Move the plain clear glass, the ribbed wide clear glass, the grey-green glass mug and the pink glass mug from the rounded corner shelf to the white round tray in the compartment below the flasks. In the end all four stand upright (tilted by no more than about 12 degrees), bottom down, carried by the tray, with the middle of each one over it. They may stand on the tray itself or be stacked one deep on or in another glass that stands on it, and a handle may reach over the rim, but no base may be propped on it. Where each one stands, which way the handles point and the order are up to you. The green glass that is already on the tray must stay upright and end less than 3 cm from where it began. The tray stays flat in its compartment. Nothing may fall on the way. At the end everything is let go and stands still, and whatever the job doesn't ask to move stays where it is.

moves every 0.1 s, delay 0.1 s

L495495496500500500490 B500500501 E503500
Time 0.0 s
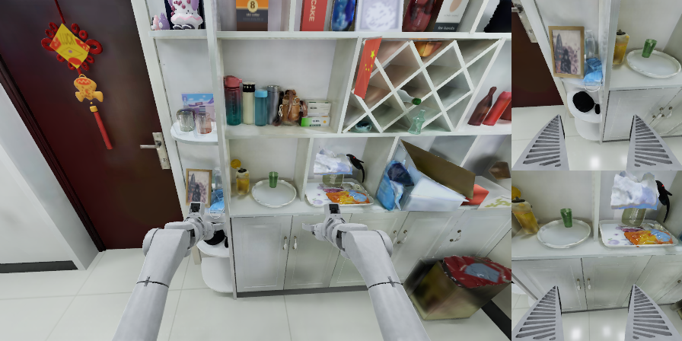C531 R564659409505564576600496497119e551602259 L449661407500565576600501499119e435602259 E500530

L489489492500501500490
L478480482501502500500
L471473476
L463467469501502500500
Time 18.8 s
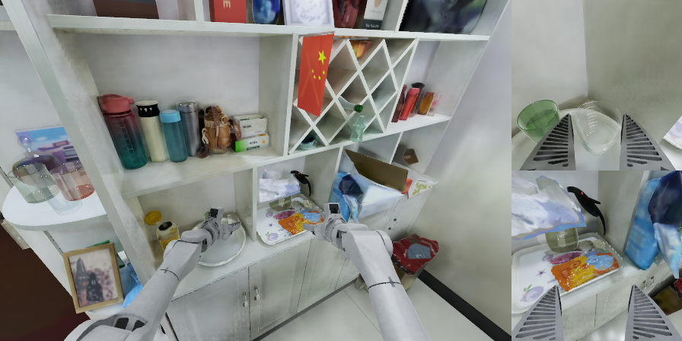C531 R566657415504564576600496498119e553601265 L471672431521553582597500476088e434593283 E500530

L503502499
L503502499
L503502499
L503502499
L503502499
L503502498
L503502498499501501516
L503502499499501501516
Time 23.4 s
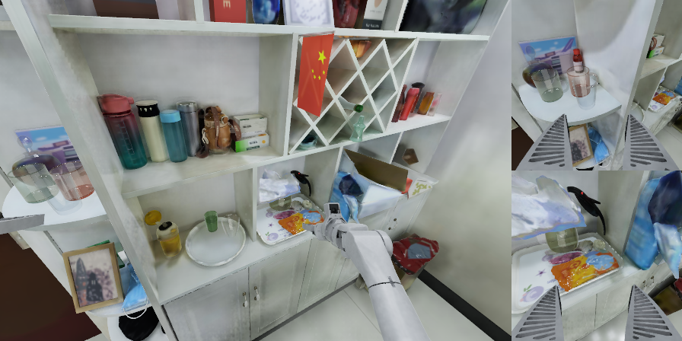C531 R566657414504564576600496498119e553601265 L384566329507553584600502491102e406541182 E500530

L490486522500497500500e480478514
L497493511e491480504
L499499503
hold
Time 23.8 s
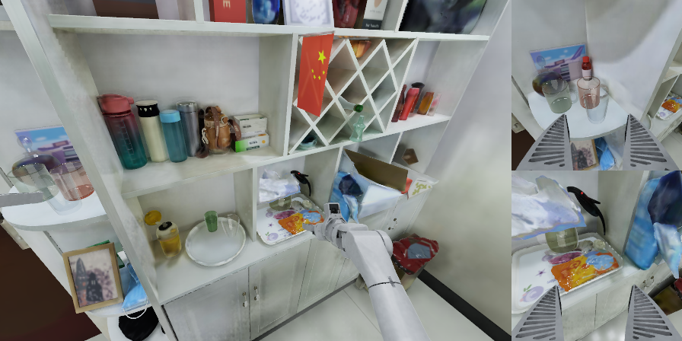C531 R566657414504564576600496498119e553601265 L379561336504553584600502495102e399536188 E500530

L501498501
L501498501
L501498501
hold
hold
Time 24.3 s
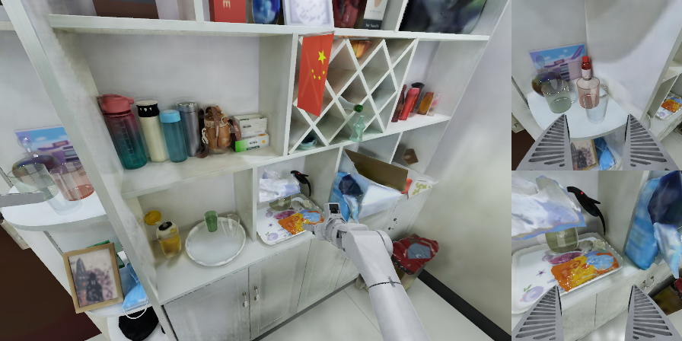C531 R566657414504564576600496498119e553601265 L380561336504554584600502494102e398535188 E500530

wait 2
L500504508500500500494
L501508515500500500494
L503514526500501500488
L503517535500501500489e481494522
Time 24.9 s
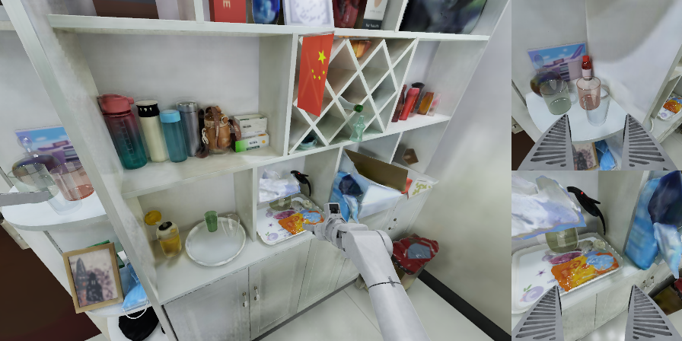C531 R566657415504564576600496498119e553601265 L380564340504554584600502495094e396535191 E500530

L502515534500500500494e483494522
L503514528
L503511523
L502508520
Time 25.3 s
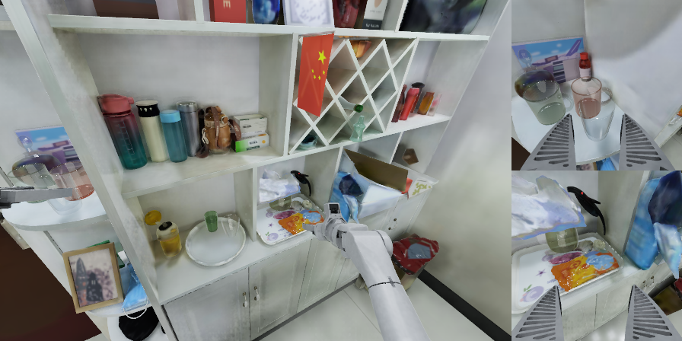C531 R566657415504564576600496498119e553601265 L380570352504554584600501495086e390534198 E500530

L501504511
L500501504
hold
hold
